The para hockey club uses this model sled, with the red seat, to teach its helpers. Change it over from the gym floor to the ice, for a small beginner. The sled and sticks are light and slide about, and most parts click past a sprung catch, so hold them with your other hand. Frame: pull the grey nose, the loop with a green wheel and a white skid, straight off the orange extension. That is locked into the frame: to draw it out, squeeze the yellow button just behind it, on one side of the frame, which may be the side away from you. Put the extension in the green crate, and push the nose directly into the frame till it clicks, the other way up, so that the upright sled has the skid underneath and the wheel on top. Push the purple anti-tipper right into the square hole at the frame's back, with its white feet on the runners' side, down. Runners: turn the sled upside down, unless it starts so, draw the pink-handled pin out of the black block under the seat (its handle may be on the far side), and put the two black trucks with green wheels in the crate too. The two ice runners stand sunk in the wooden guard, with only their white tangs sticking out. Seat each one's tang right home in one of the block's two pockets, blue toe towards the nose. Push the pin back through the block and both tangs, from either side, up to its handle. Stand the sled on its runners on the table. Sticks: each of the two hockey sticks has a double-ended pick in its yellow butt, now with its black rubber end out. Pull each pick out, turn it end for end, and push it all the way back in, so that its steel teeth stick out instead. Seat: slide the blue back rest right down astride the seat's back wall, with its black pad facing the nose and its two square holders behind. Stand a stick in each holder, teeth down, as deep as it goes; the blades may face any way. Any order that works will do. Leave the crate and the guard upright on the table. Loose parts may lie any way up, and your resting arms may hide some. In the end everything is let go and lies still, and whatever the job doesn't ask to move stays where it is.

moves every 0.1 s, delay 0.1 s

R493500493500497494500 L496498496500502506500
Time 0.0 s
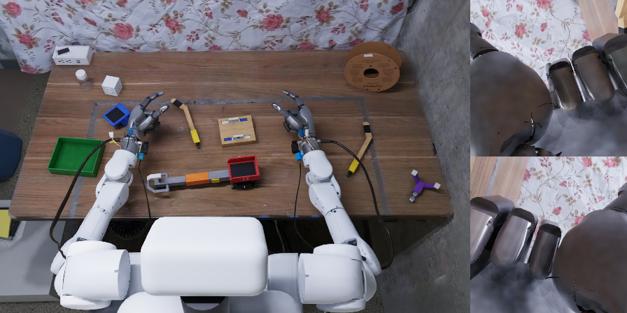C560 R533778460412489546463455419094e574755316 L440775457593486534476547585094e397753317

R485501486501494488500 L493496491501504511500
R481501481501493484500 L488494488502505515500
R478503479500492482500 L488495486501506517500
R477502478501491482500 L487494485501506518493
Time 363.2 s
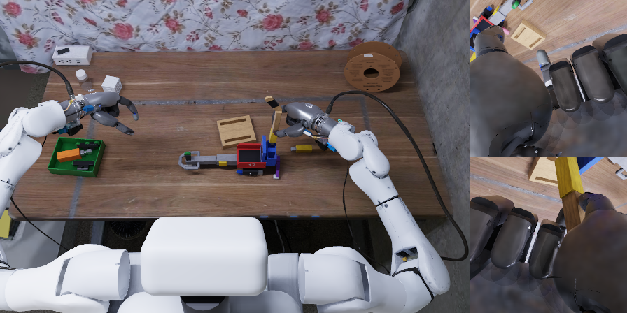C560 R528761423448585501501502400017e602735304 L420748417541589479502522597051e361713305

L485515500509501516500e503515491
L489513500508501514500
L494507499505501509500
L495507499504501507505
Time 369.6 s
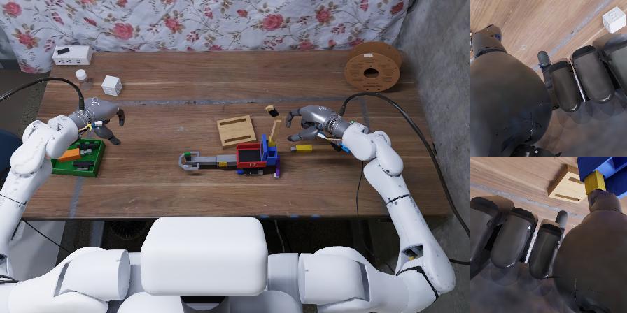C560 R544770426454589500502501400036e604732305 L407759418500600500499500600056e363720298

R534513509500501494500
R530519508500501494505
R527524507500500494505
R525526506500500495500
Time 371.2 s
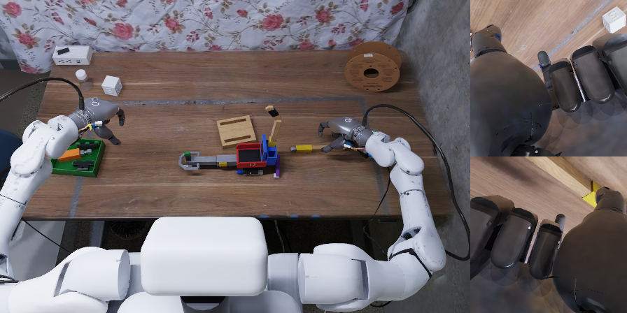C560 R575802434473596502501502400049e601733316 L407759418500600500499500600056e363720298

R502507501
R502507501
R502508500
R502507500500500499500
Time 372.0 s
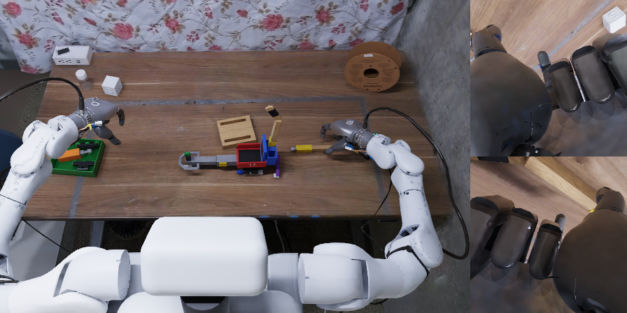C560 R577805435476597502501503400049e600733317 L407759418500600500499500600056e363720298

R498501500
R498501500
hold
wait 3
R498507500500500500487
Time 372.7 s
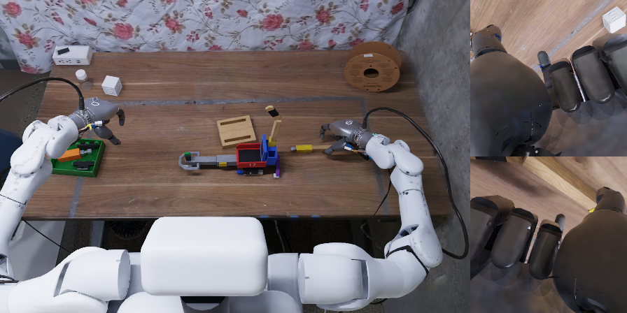C560 R576805435475597502501503400049e599734318 L407759418500600500499500600056e363720298

R496512500499500500487
R495514499
R497508501
R498506501500500500489
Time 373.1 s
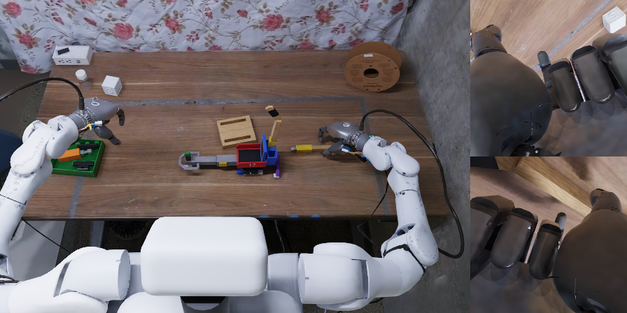C560 R575810435475597501501502400039e598735319 L407759418500600500499500600056e363720298

R497506501500500500489
R497507500
R497507500
R498507500
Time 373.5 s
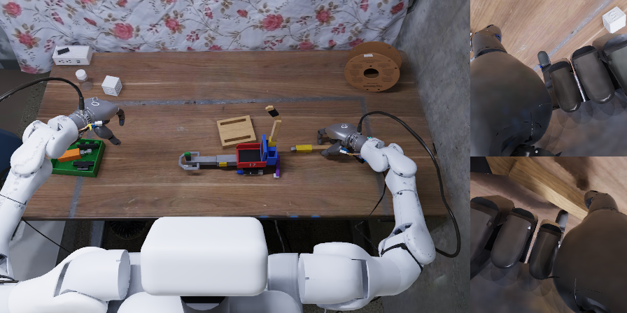C560 R574812435476597501500502400027e597736320 L407759418500600500499500600056e363720298

R498505500
R499502500500500500473
R499500500500500500473
R500501500500500500490
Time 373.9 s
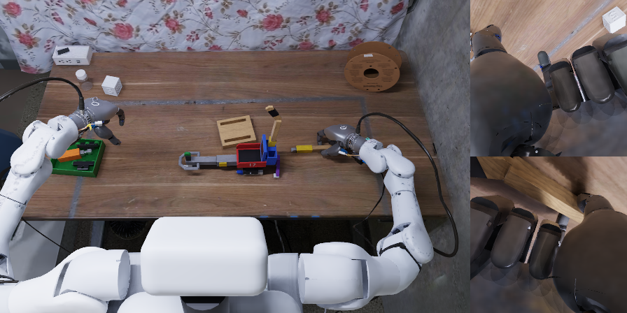C560 R574814435476597501501502400013e597736320 L407759418500600500499500600056e363720298

R500500500500500500490
R500500500500500500490
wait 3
R499483499500500499490
R498465498501499499490
R495454495506496496490
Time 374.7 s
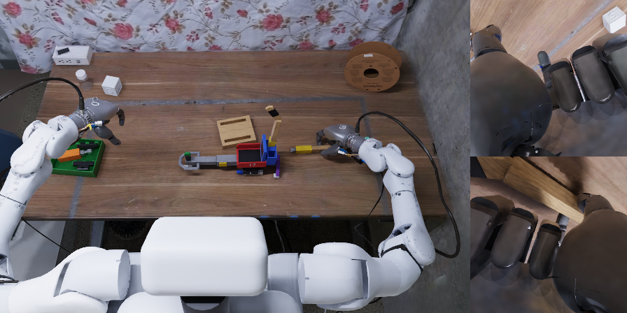C560 R573808434476597501502501400013e599734316 L407759418500600500499500600056e363720298

R493454490509493492490
R487460483510490490490
R486463481512489489490
R486466479512489489490
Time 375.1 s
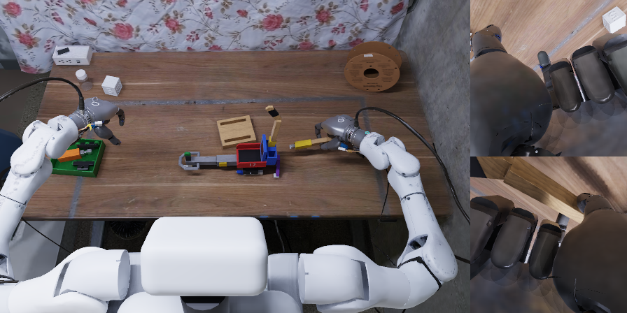C560 R568791429488598513515515402013e606728306 L407759418500600500499500600056e363720298

R486466479511489489490
R486466480512489488490
R486465481512489488490
R485467481512489489490
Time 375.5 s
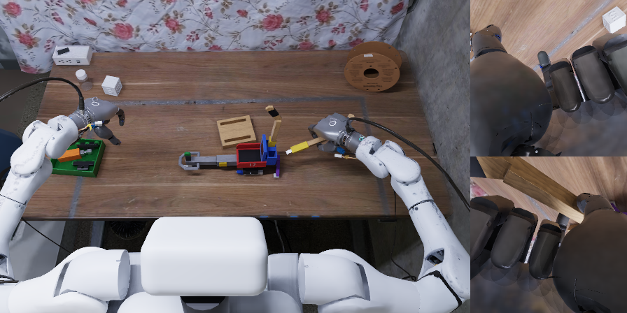C560 R562778421501596528533527410013e610721296 L407759418500600500499500600056e363720298

R485467483512489489490e500499478
R485470484512489489490e498504481
R485471486512489489490
R485474488512489489490
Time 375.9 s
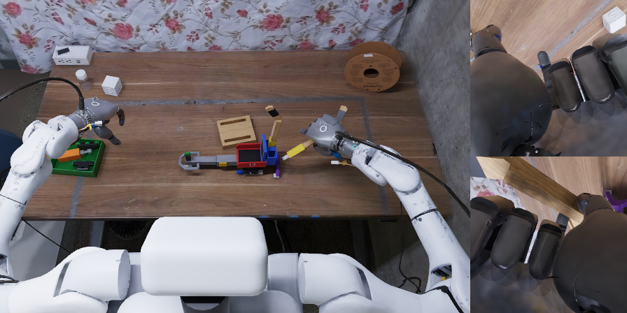C560 R556766414510589545552534422013e611719288 L407759418500600500499500600056e363720298

R484476489512489489490
R485479491512489489490
R484481492512489490490
R485484494512489490490
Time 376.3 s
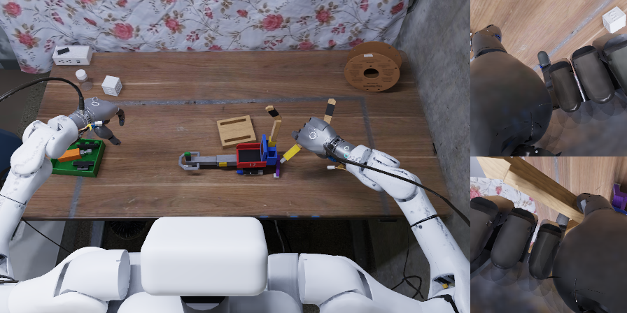C560 R550757411514577562569537438013e611719284 L407759418500600500499500600056e363720298

R485487495512489489490
R485490498512489489490
R484492499511489489490
R484495500511489489490
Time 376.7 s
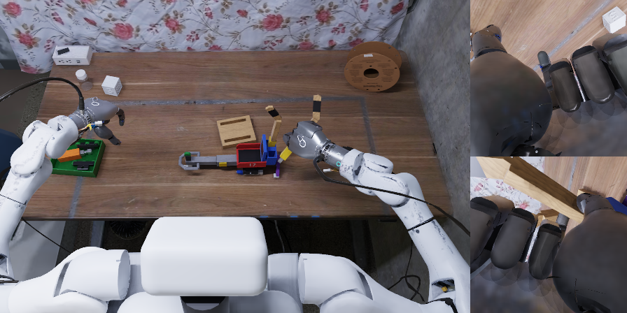C560 R544753410515563576583534456013e611718283 L407759418500600500499500600056e363720298

R483496502512489489490
R484499503512489489490
R483500503511489489490
R483500503511489489490
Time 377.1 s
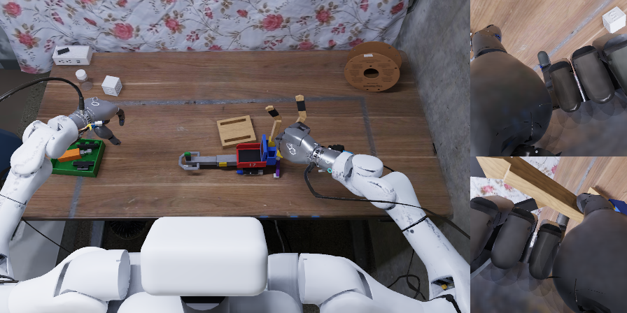C560 R537752411511547588594525475013e612717285 L407759418500600500499500600056e363720298

R483500504512488489490e500502508
R483501504512488489490e499504509
R485499504511490490490
R490499502506494494490
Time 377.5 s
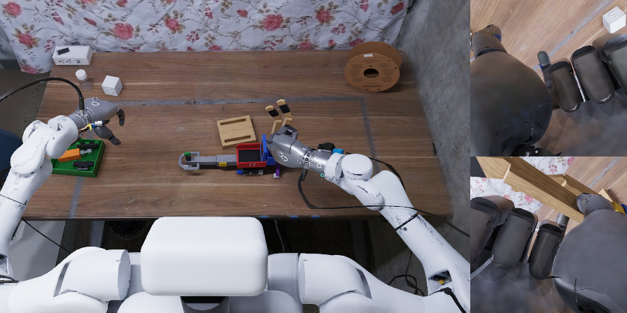C560 R531752413502530595599512494013e612717288 L407759418500600500499500600056e363720298

R494504501503497497490
R496506501503497498490e496511501
R497508500502498498490e495514500
R498507502501499499490
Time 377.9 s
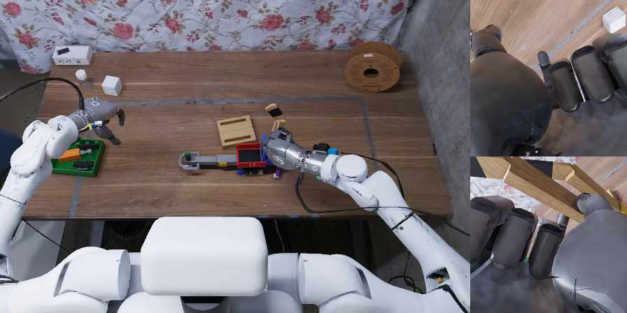C560 R529754413499526596600509498013e612718289 L407759418500600500499500600056e363720298

R497506501501498498490
R498506501502498498490
R498505501e497508499
R499503501e497508499
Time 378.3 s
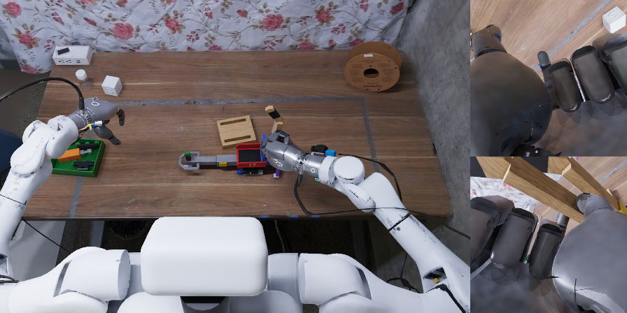C560 R528757413498525597600506501013e611720290 L407759418500600500499500600056e363720298

hold
hold
hold
hold
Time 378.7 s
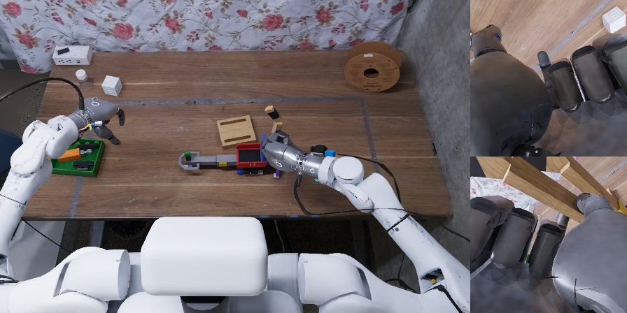C560 R528757413498525597600507501013e610721290 L407759418500600500499500600056e363720298

R500503500
R500506501500499500490
R500508501500498500490
R501507502
R501507502500498499490
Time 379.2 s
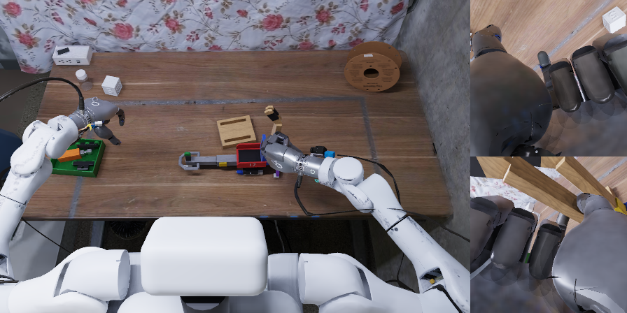C560 R528760413496525597600506502013e610722290 L407759418500600500499500600056e363720298

R500507502
R501505502e497507501
R500505501500499500490e497508500
R500506501
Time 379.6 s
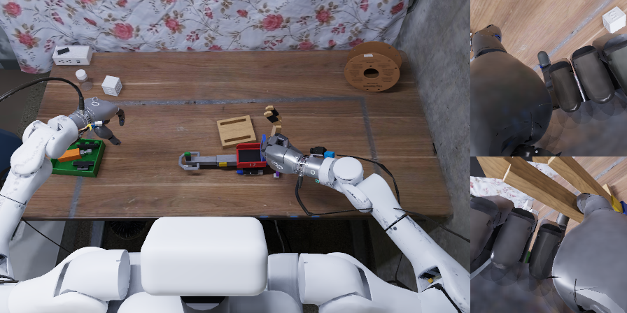C560 R528762414494525597600506505013e610723290 L407759418500600500499500600056e363720298

R501507501
R500506500
R500506501
R500507501
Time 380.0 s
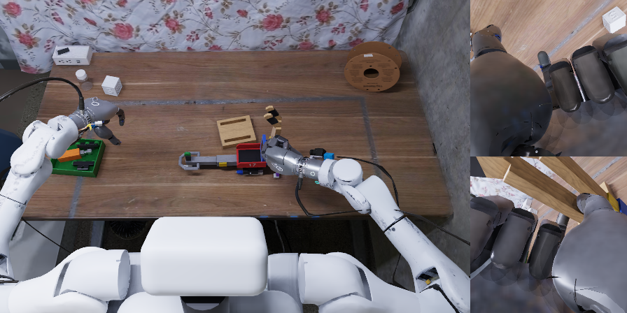C560 R528765414494525597600506505013e609725290 L407759418500600500499500600056e363720298

R500506500
R499506500
R499506500
R500506500
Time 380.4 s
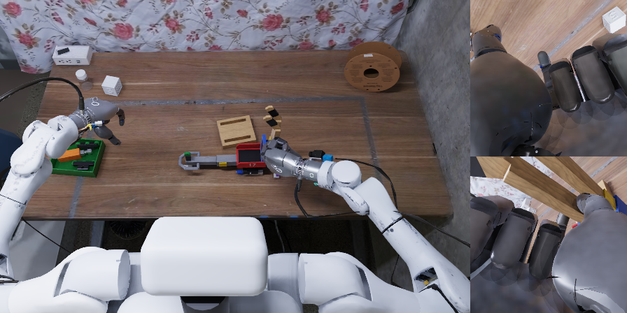C560 R528768414494525597600505505013e608726290 L407759418500600500499500600056e363720298

R500505501
R500506501
R500505500
R500505500
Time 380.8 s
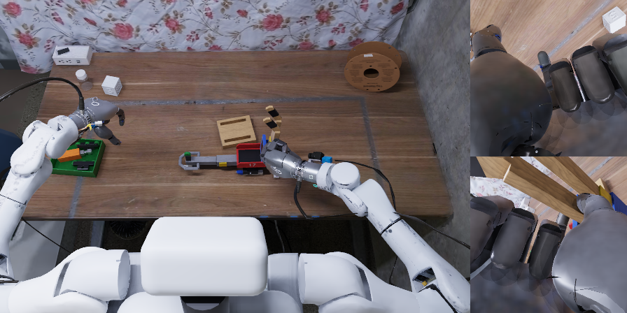C560 R528770414494525597600506505013e608726290 L407759418500600500499500600056e363720298

R500506500
R500506500
R500505499
R500505498
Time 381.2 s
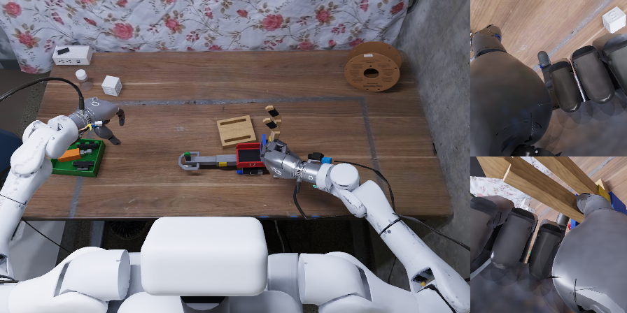C560 R527771415494524597600506505013e608727290 L407759418500600500499500600056e363720298

R500505498
R500505498
R500505498
R500505498
R500505498
R500505498
R500505498499500500524
R501505498499500500524
R501505498498500500515
hold
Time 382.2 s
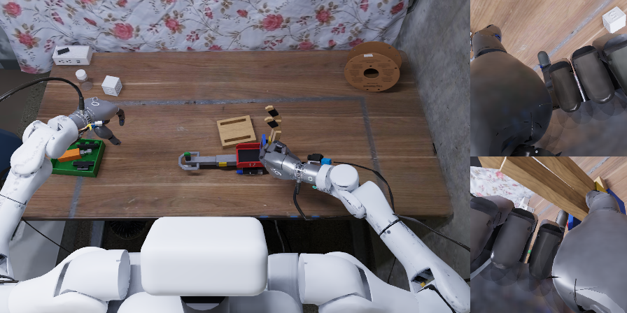C560 R528772414494525597600506505031e608727290 L407759418500600500499500600056e363720298

R500498501
hold
hold
R502495486
R503491471499501501500
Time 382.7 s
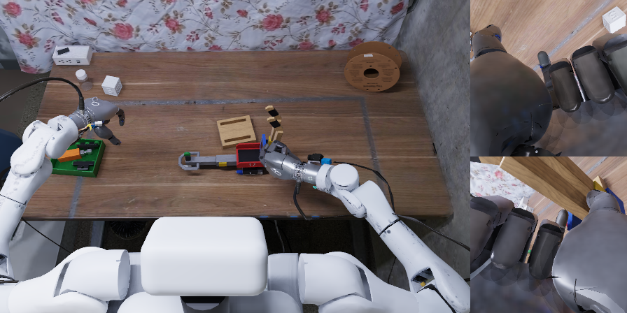C560 R528771412494525597600506505031e608726288 L407759418500600500499500600056e363720298

R502493474
R507493480495506504500
R512490482492511508500
R513489485490512509500
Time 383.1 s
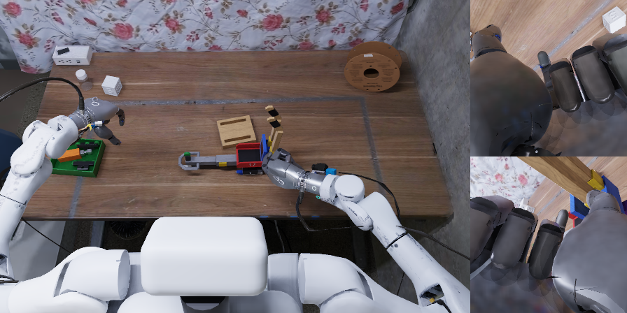C560 R530768403500532595599512496031e608724279 L407759418500600500499500600056e363720298

R514491490490513509500
R514490494490514509500
R513491493490513510500
R512490494490513509500
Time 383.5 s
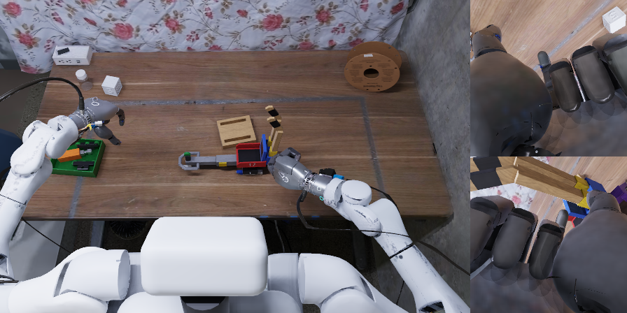C560 R536765399512547587594523475031e606726272 L407759418500600500499500600056e363720298

R513491494490513509500
R512490496490513510500
R514491498490513509500
R513492499490513509500e500501501
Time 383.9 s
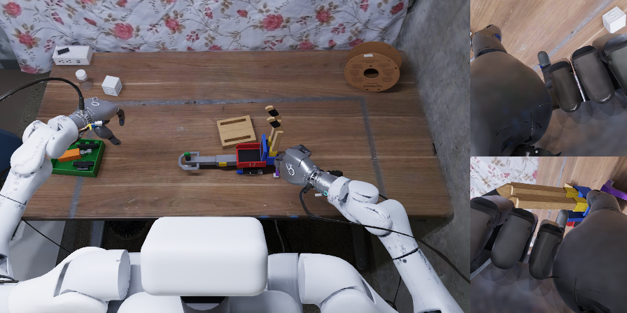C560 R541763397521563575583529453031e604728270 L407759418500600500499500600056e363720298

R513493501490513509500
R513494503490513509500
R514494506491513509500
R513495508490513510506
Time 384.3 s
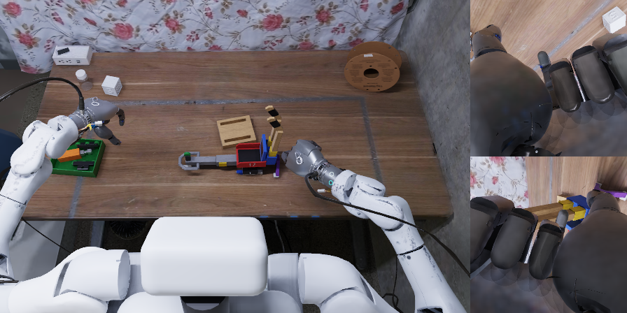C560 R547761397524576560568530434031e605728272 L407759418500600500499500600056e363720298

R513496509490513510506
R513497511490513509506
R512498511490513509505
R512499514490512509507
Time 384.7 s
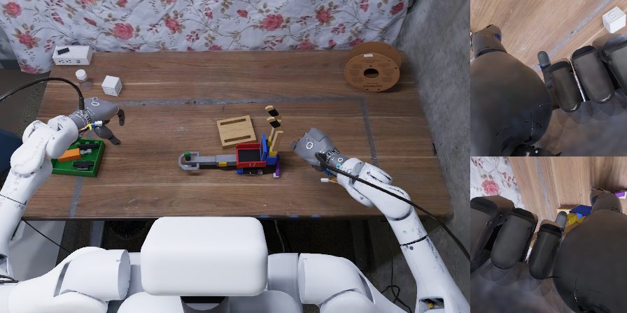C560 R552760401523587543550527418039e606727278 L407759418500600500499500600056e363720298

R512500515489512509505
R513500517489513509506
R512500518490513509505
R512501518490513509506
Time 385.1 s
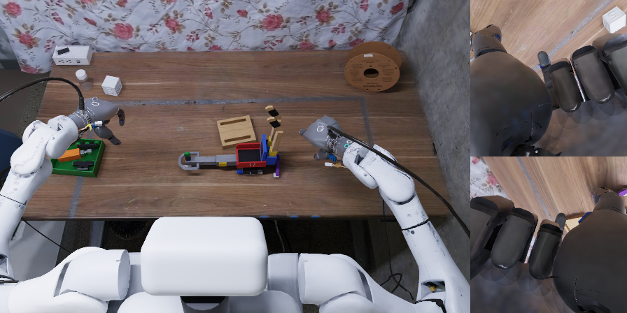C560 R557760407517595525530519406047e608726286 L407759418500600500499500600056e363720298

R512501518490512509505
R507501512494507506500
R506501510495506505505
R506502509493507505505
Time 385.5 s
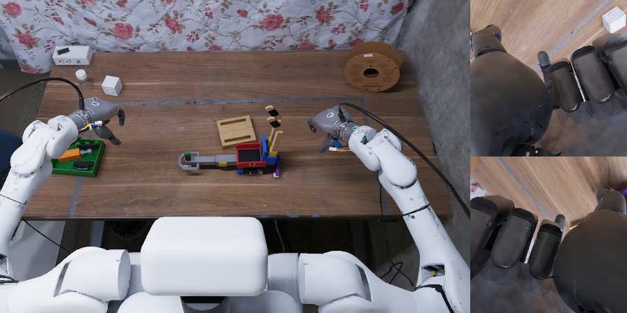C560 R561760413510599512516511402053e609724293 L407759418500600500499500600056e363720298

R507500510494507504500
R505500508496506503500
R504501506496505503500
R504501506496504504500
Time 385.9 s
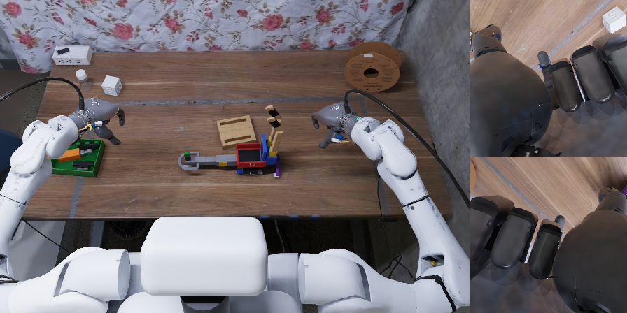C560 R563760416505600504507504400054e610723298 L407759418500600500499500600056e363720298

R505501506497504503500
R505501506496505503500
R503501504497503503500
R501500503
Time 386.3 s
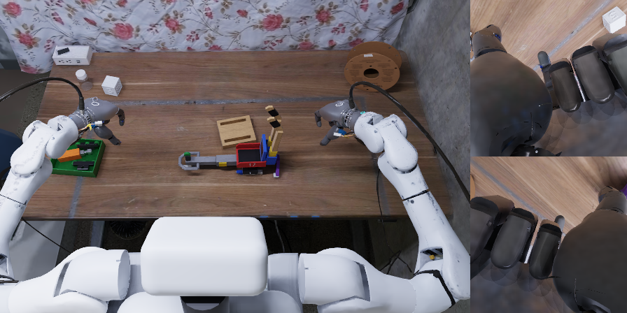C560 R565760418501600500501500400055e610722300 L407759418500600500499500600056e363720298

hold
hold
hold
hold
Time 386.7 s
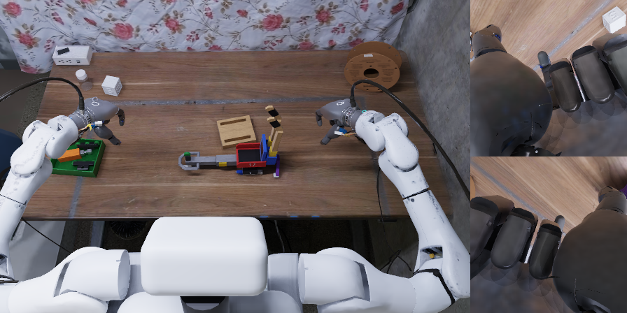C560 R565761418500600500501500400055e610722301 L407759418500600500499500600056e363720298

hold
hold
hold
hold
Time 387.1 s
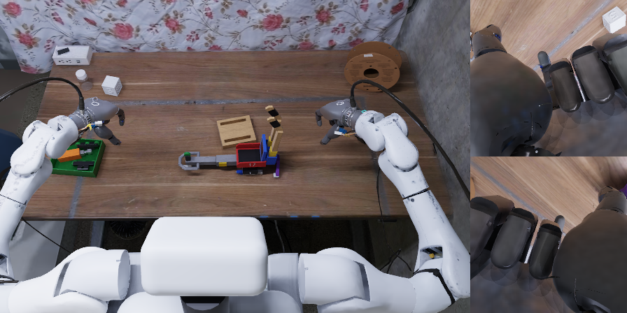C560 R565761418500600500501499400055e610722301 L407759418500600500499500600056e363720298

hold
hold
hold
hold
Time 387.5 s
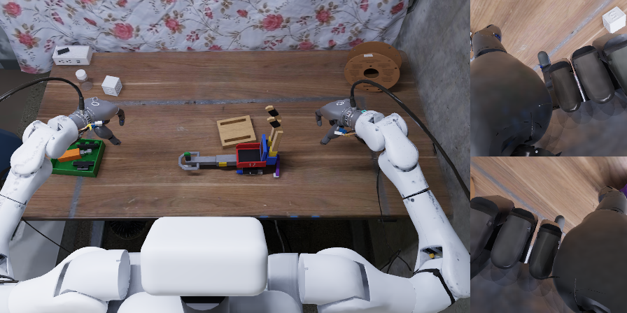C560 R565761418500600499501499400055e610722301 L407759418500600500499500600056e363720298

hold
hold
hold
hold
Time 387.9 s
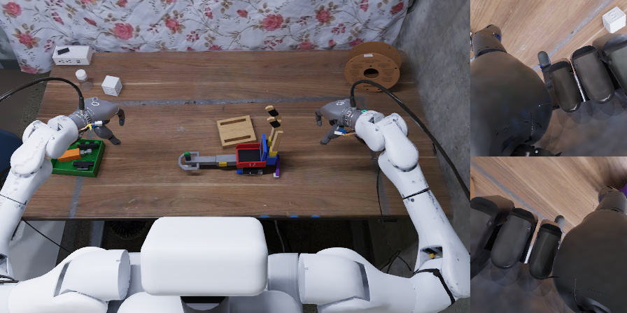C560 R565761418500600499501499400055e610722301 L407759418500600500499500600056e363720298

done
